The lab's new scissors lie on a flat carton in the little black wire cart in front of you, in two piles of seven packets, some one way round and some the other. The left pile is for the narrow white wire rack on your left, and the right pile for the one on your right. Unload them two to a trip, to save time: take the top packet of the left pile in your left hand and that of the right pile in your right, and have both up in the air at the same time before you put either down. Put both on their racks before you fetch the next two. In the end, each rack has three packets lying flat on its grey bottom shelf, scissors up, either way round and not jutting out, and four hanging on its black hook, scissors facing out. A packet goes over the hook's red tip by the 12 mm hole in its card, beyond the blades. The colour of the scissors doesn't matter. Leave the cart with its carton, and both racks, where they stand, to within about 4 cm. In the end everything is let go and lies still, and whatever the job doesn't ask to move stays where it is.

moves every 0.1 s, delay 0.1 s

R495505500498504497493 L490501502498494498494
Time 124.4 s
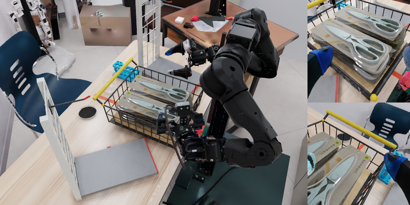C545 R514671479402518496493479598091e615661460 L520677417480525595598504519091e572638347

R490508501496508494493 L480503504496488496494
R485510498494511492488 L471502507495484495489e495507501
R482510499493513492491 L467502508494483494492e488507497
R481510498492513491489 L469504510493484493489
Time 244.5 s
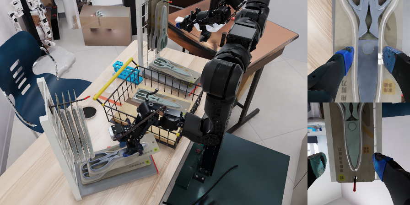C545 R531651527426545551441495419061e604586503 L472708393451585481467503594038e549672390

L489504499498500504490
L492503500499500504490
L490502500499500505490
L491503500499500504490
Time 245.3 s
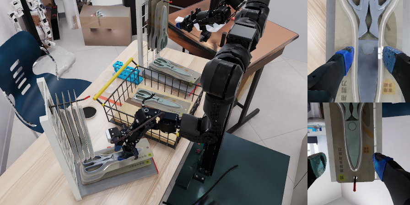C545 R531651527426545551441495419061e604586503 L467713393445581478467503594038e548672392

L492500499499500504490
L493498499499500503490
L496497499
L496496499
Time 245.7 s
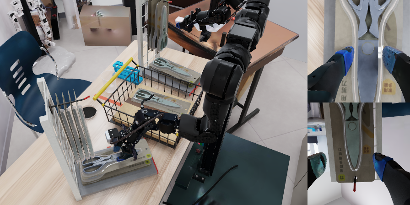C545 R531651527426545551441495419061e604586503 L466715393444580478466503594038e547672392

L496496499
L496496499
L496496499
L497496499
L498497500
L498498500
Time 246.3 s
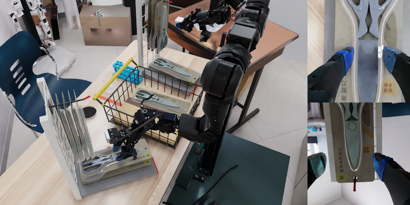C545 R531651527426545551441495419061e604586503 L465714393444579477466503594038e547672392

hold
hold
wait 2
R500501499499500501500e500501501
R498502497496501503500e502505503
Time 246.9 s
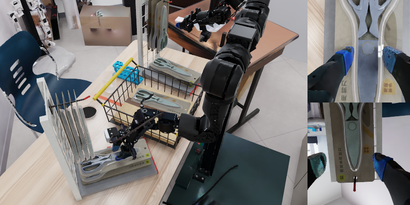C545 R531651527426545551441495419061e604586503 L464713393443579477466503594038e547672392

R495505495492502506500e503511505
R491506491487503510500e505517508
R488506489484504514500e506522510
R486505488481505516500e507528511
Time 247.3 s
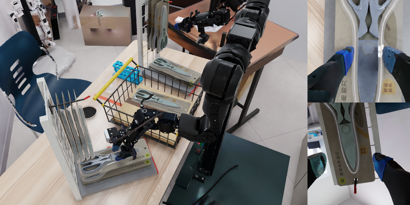C545 R529652524423543547440479423061e605591505 L464713393443579477466503594038e547672392

R485506488477507518500e508533510
R485505488474509520500e508538509
R484503488473511522500e507542507
R485503490471513523500e506546504
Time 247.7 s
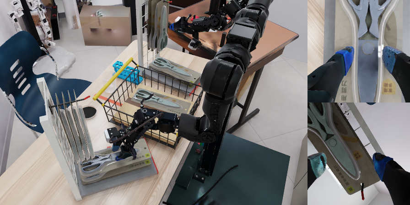C545 R523654519417537543444441442061e608604508 L464714393443579477466503594038e547672392

R488504492468514524500e506549500
R490507494466516523500e504550496
R491507496465518523500e502553491
R493508498464520523500e501553486
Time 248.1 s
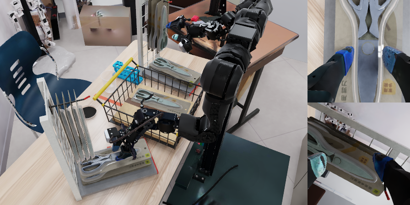C545 R518656516416529546462408487061e610623508 L464714393443579477466503594038e547672392

R497515498463521520500e499551482
R499519497462521518500e497549477
R500522494461521516500e495546473
R502525492461521514500e494542470
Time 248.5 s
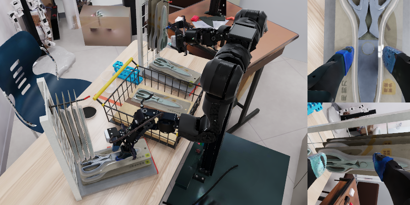C545 R516661514422531554493410543061e609643501 L464714393443579477466503594038e547672392

R502527488462520512500e492538468
R502528485463519510500e491533467
R501528482464518509500e490529467
R500526479466516507500e490524467
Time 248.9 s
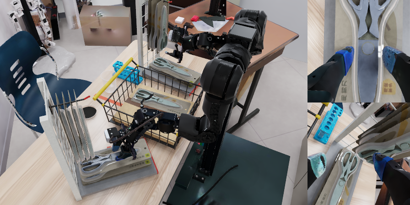C545 R517671509429547553524445580061e606657489 L464714393443579477466503594038e547672392

R500524477469514505500e490520469
R499520477473512504500e491515472
R499517479476510503500e492512475
R499513482480507502500e494508479
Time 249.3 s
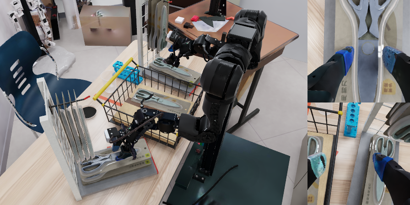C545 R516679500433561543542483589061e602664477 L464714393443579477466503594038e547672392

R500510487486505502500e496505484
R501507492492504501500e499503490
R502506496496502499500e500501496
R502504498
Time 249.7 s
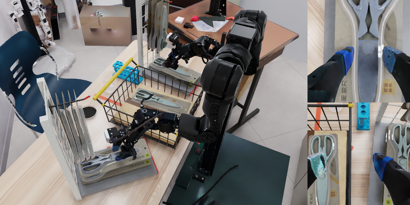C545 R515681495434565537548499588061e600667472 L464714393443579477466503594038e547672392

R501503499
R501502499
R501503499
R501503499
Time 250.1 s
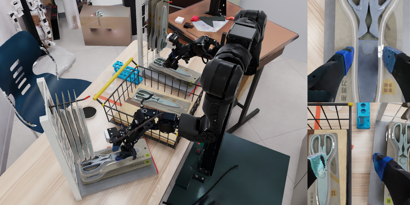C545 R515682495434566536548499588061e600667472 L464714393443579477466503594038e547672392

hold
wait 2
R503508488498501495500
R506515476497501491500
R505517468497500490500
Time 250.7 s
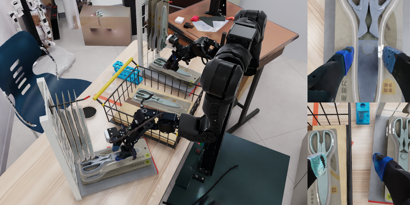C545 R517685493439570536549499587061e599667471 L464714393443579477466503594038e547672392

R505517469498500490500
R505516470498500491500e493504476
R505514473499500492500e494503474
R505515476499500493500
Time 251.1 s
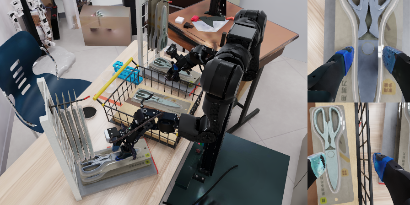C545 R519691481449578535550495586061e596669464 L464714393443579477466503594038e547672392

R506518477499499493500
R505517481498500494500
R505517483498500494500
R503515487498500494500
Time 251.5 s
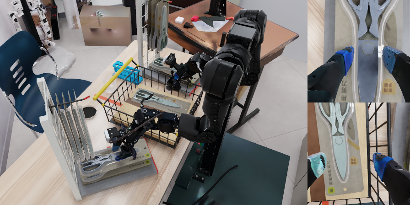C545 R521697473456583533550492586061e595669458 L464714393443579477466503594038e547672392

R503513488498500495500e497500487
R501507494499500497500e498499489
R502507495499500497500
R502507497
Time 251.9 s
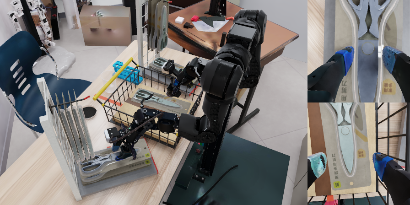C545 R521701469460587530549493587061e595669454 L464714393443579477466503594038e547672392

R501506496500500498500
R501506496499500497500
R501506496
R500504497500500498500
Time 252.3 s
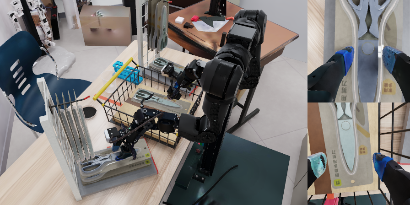C545 R522704467464589529549492587061e594669453 L464713393443579477466503594038e547672392

R500502498
R499502498500500499500
hold
hold
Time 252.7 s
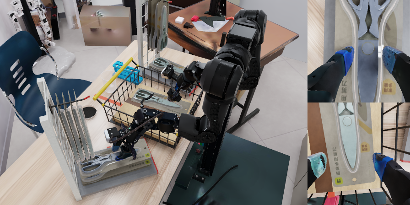C545 R523706466466590528549492587061e594669452 L464713393443579477466503594038e547672392

R499499501
R499498501
R499499501
hold
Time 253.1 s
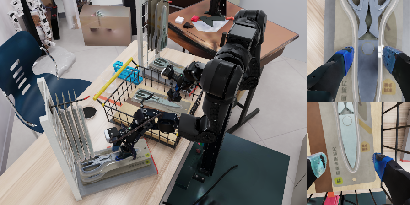C545 R523706466466590528549491587061e594669452 L464713393443579477466503594038e547672392

hold
R499514500499500501500
R499528500
R503536500
R504534503499501499500
